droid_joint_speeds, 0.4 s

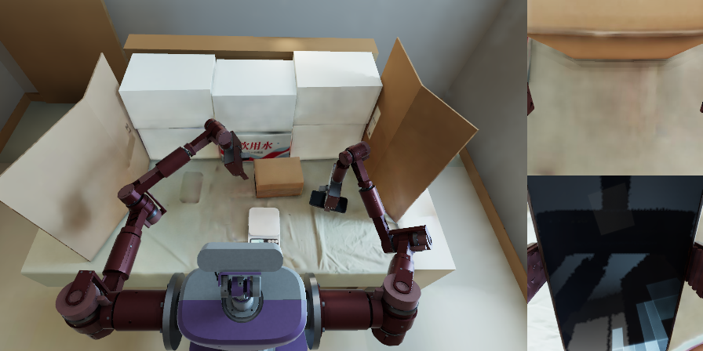R joints 153 -60 -122 -85 56 127 -43, 494 -338 94, -1 0 -100, 96 -28 -1, 78. L joints 10 92 -22 -53 -81 83 34, 628 22 143, 4 -37 -93, -100 -9 -1, 92. Camera -154 -27 1245, 56 -3 -83, -1 -100 3

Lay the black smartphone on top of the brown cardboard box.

[0.06, -0.01, 0.02, 0.00, 0.02, 0.07, 0.01, 0.24, 0.00, 0.00, 0.00, 0.00, 0.00, 0.00, 0.00, 0.00]
